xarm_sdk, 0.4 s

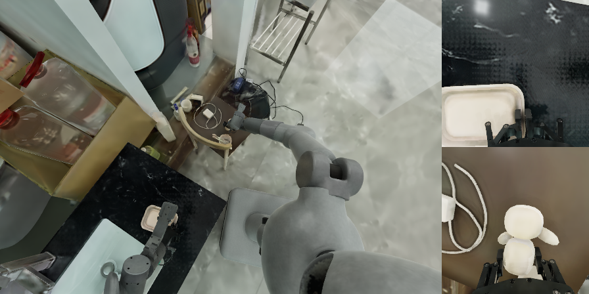R 312 -580 -360, 20 -25 -95, -95 18 -25, 41. L 406 31 22, -3 -37 -93, -100 7 0, 5. Camera 251 -78 750, 7 -30 -95, -98 -22 0
right.set_servo_cartesian([312.3, -579.6, -359.5, -165.5, -11.6, -103.4])
right.set_gripper_position(498)
left.set_servo_cartesian([405.6, 30.9, 21.8, 180.0, -22.0, -94.0])
left.set_gripper_position(64)

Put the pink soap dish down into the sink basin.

right.set_servo_cartesian([312.4, -579.6, -359.5, -165.6, -11.5, -103.3])
right.set_gripper_position(0)
left.set_servo_cartesian([405.9, 32.1, 19.4, 180.1, -21.9, -93.9])
left.set_gripper_position(0)
